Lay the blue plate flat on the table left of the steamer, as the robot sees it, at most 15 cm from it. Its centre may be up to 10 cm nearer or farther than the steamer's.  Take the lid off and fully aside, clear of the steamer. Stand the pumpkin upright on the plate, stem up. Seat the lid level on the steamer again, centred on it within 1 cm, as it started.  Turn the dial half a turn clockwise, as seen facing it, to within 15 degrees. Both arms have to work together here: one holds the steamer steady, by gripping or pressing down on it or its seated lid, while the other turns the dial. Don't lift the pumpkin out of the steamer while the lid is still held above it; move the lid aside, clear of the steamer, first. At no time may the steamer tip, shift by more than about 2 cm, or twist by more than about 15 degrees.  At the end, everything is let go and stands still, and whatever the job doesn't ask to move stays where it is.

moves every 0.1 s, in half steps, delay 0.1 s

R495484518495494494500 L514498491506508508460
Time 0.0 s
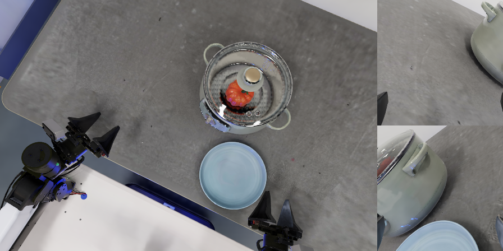C580 R554670235518523596572563471089 L444675284567529568572453449088

R491468537489488485500 L526496481512518516460
R485430567484480472500 L546488467524530531471
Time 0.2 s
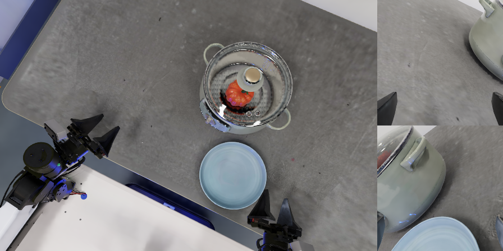C580 R553671237516527595573561470089 L445675283569531566572456446064

R482408588479474466500 L560480458533540542490
R478406603475470461500 L567478455537546546500
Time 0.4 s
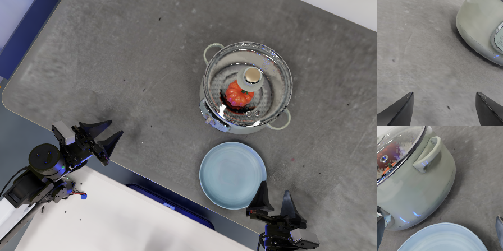C580 R551664244511533594580553472089 L451675278573535559568467435046

R475416607471468458500 L570478456540546547500
R473438612470470459500 L573478454540548547500
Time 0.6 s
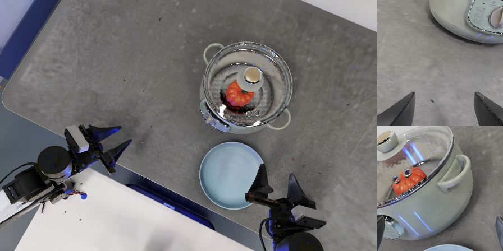C580 R549654255506539592588541477089 L457674273576541550560486421045

R473452615469470464500 L573478454540548547500
R471474620471474467500 L573482452540548547500
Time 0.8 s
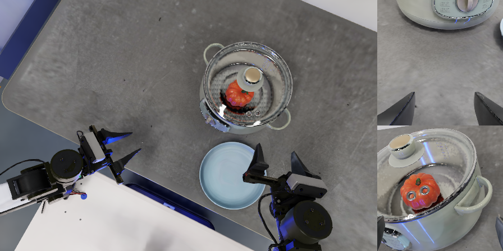C580 R546648267502547588595528483089 L465673268577548542546504411045

R469488625475476470500 L571488449539550550500
R470504623476480474500 L569498445537550551500
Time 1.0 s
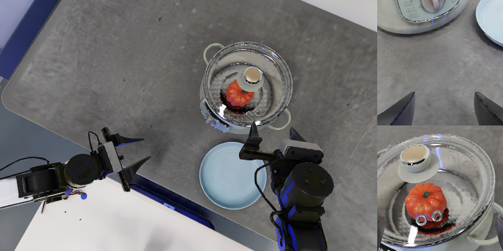C580 R544645279500554584598517490089 L472672263575556536529521407045

R472506617478482477500 L568504443537550551500
R478508588482486482500 L567512441537550551500
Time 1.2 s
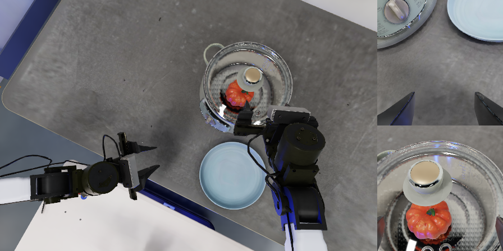C580 R541644292499560580600509495089 L479672257571564530508535407045

R484510561487490486500 L568516439537552551500
R491508528492494493500 L567526435536552552500
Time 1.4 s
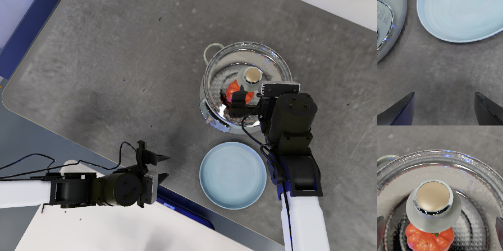C580 R539645300499564577600503499089 L486673251564572526485545412045

R495508509496496497500 L565534432536552552500
R496506502 L559538432535550550500
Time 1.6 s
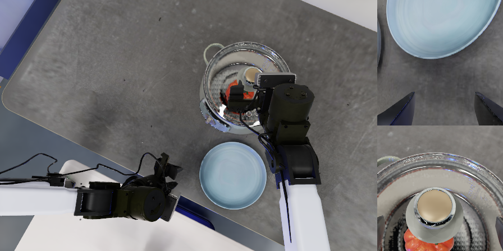C580 R539645302499565576600501501089 L493675244556579524463550422045

R496504502 L556538436534546548500
R496504502 L540530454525536539500
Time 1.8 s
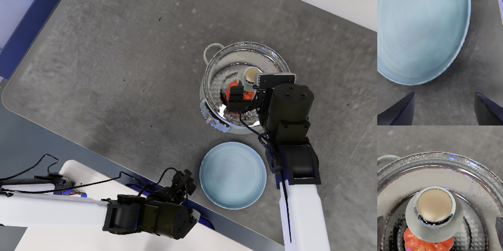C580 R539645302499565576600501501089 L499679237547585525443551435045

R496504502 L525524468518526529500
R496504502 L509512487510514515500
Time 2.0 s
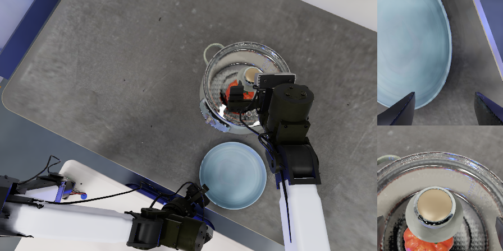C580 R539645302499565576600501501089 L503681233540588526431548446045

R496502502 L500506496505504506500
hold
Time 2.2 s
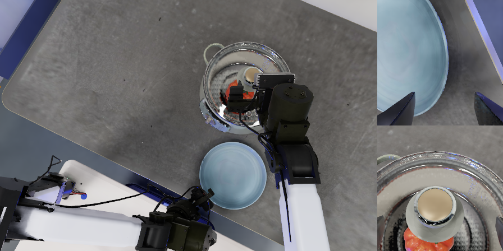C580 R538646302499566575600501501089 L504682232538588527427547450045

hold
hold
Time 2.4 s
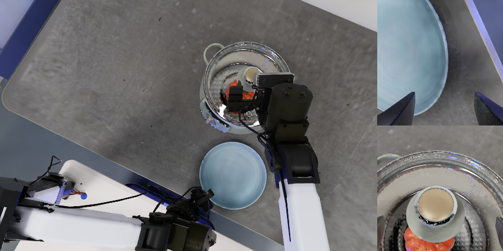C580 R538646302499566575600501501089 L504682232538588528427547450045

hold
hold
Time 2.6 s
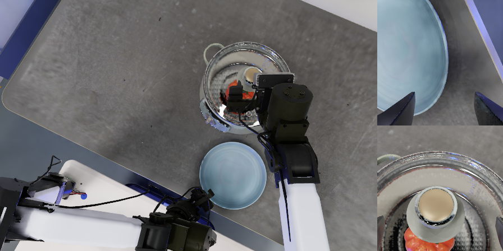C580 R538646302499566575600501501089 L504682232538588528427547450045

hold
hold
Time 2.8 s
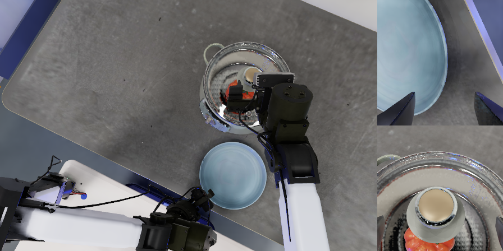C580 R538646302499566576600501501089 L504682232537589528427547450045

hold
L515518495498500501481
L529536491498500501481
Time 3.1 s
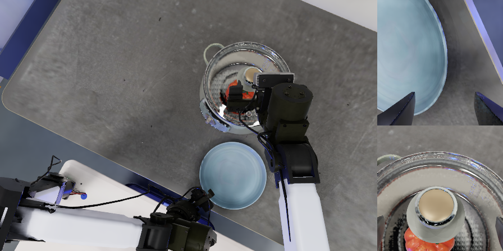C580 R538646302499566575600501501089 L504683232537589528427546450040

L533546495500500500491
L531544501
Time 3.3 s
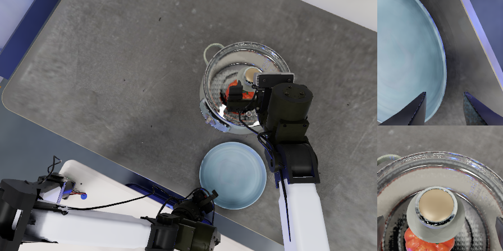C580 R538646302499566575600501501089 L507687231536589528426546450027

L527538505
L522532509
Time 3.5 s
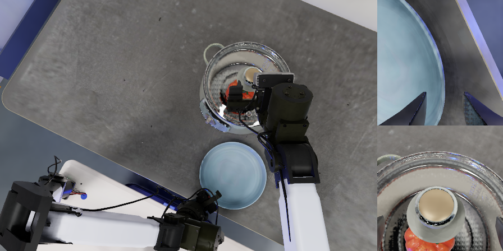C580 R538646302498566575600501501089 L509691231536589528426546450027

L512518507
L505508502
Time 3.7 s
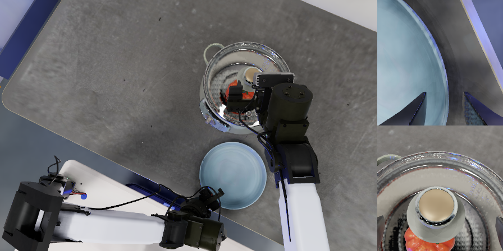C580 R538646302498566575600501501089 L511694232537589529427546450027

L502502499498504501473
L500502500498502501473
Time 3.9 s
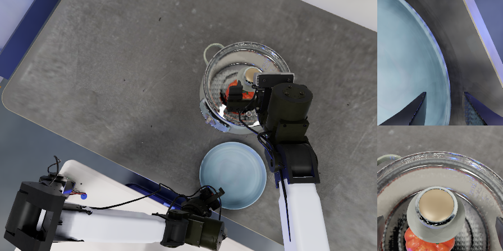C580 R538646302498566575600501501089 L511694232537589528427546450019

L500502500498502501488
hold
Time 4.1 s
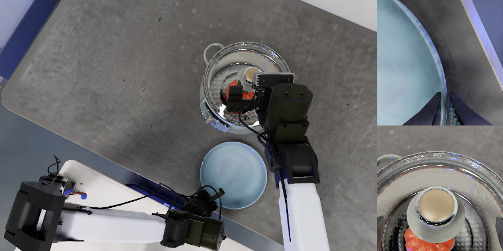C580 R538646302498566575600501501089 L511694232537589528427546450004

hold
hold
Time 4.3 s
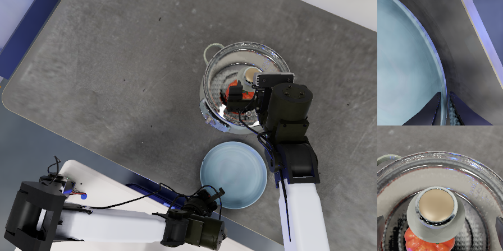C580 R538646302498566575600501501089 L511694232537589528426546450004

L499482498
L496462497
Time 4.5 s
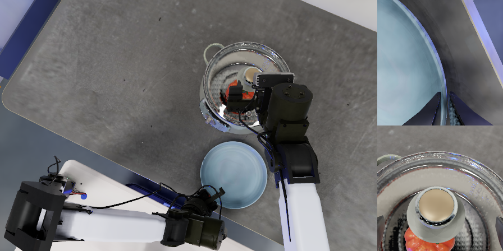C580 R538646302498566575600501501089 L511694232537589528426546450004

L488432493
L483410492
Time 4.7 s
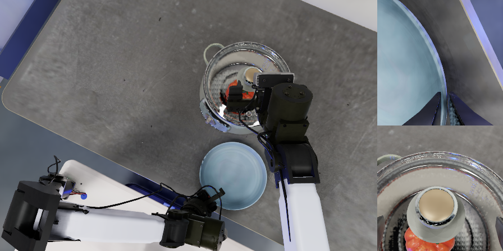C580 R538646302498566575600501501089 L511691232536590526425544450004

L482422491
L484442494
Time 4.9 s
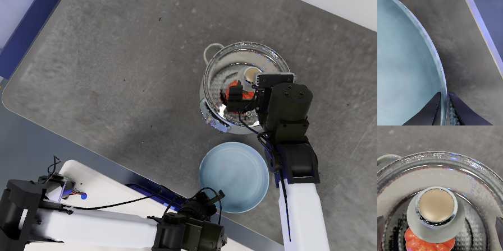C580 R538646302498566575600501501089 L509683230537589526426545450004

L489470501
L497482504
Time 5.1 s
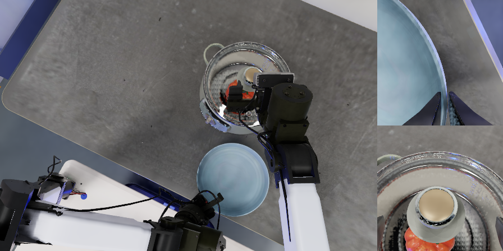C580 R538646302498566575600501501089 L508679230536590526425544450004

L502490504505498496497
L504490503505498496497
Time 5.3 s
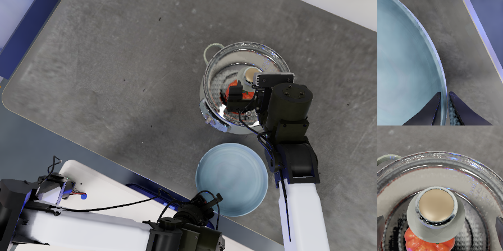C580 R538646302498566575600501501089 L507678230535590526425544450004

L504490505503498496497
L504490505
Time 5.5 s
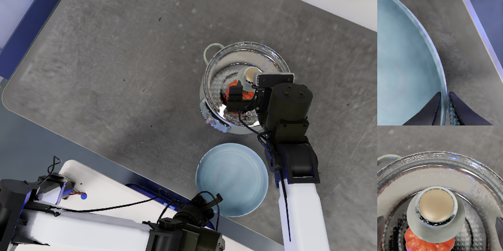C580 R538646302498566575600501501089 L507678230536590526425544451004

L504490503
L502494504
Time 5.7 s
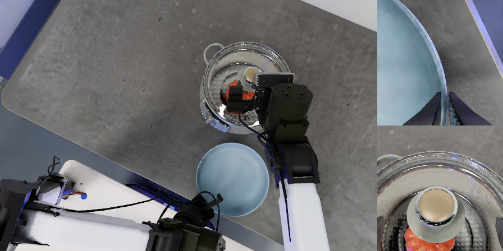C580 R538646302498566575600501501089 L508678230536589527426545451004

hold
hold
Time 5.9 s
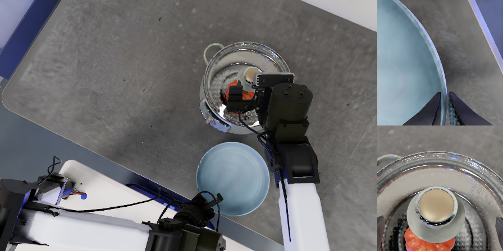C580 R538646302498566575600501501089 L508677230536589527426545450004

hold
L476504505500496500497
L451510510500492500497
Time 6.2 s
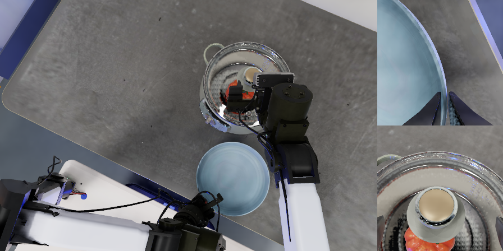C580 R538646302498566575600501501089 L507677230536589527426545450004

L417518517500486500497
L397522520499482498497
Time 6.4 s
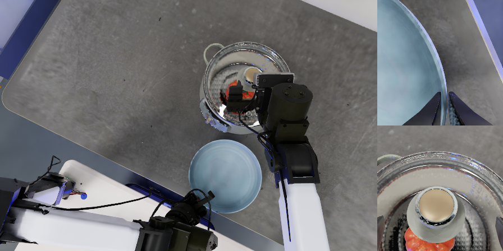C580 R538646302498566575600501501089 L501678232535589529428545448004

L388522535501478497497
L392520547501478497497
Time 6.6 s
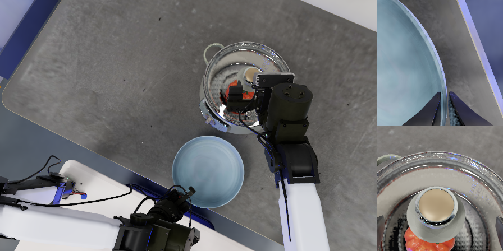C580 R538646302498566575600501501089 L490680234533589531431545444004

L403514566501478497497
L410510580499478498497
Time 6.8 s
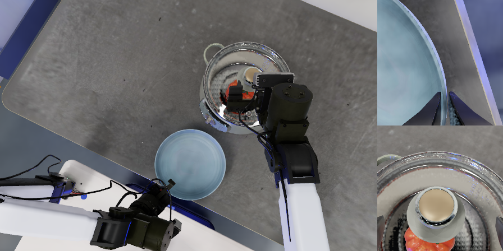C580 R538646302498566575600501501089 L479682239532589533435546440004

L421506595500478500497
L429506598501482502497
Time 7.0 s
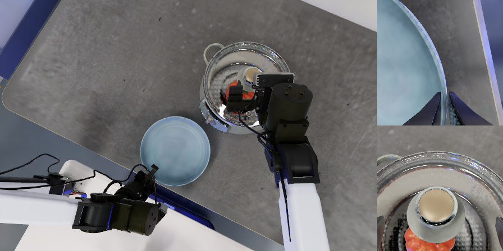C580 R538646302498566575600501501089 L471682248530588536441547434004

L441506603499484503497
L453506606498486501497
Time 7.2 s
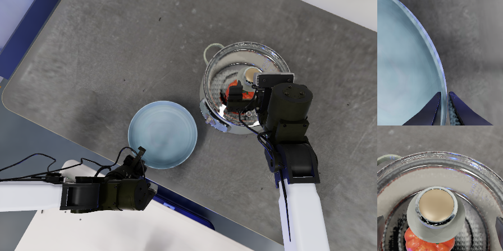C580 R538646302498566575600501501089 L464682258526588538447547429004

L472506613500486500497
L483506614500488500497
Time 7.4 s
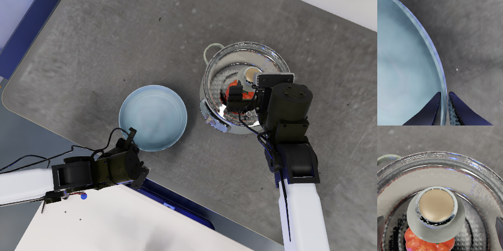C580 R538646302498566575600501501089 L459683269523589540453546425004

L500506617499490498497
L514504619499490498497
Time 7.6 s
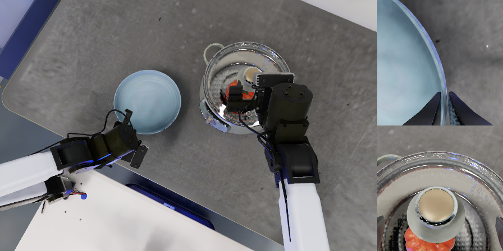C580 R538646302498566575600501501089 L457684281519589541458546422004

L523504618499490498497
L524506615499490498497
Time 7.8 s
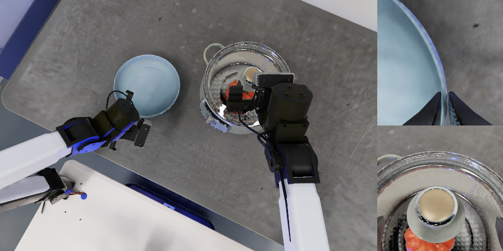C580 R538646302498566575600501501089 L458684293517589542462545419004

L519516597499492498497
L518526580498494496497
